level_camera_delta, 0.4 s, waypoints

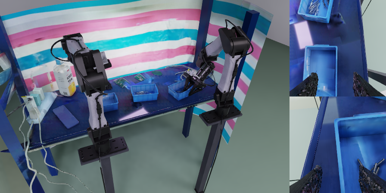R 242 804 1030, -62 70 -36, -49 2 87, 45. L -195 648 904, 53 83 18, 32 0 -95, 43. Camera 842, 0 63 78, 100 -1 0

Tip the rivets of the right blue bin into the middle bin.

R498502506503502500499 L500500500500500500501
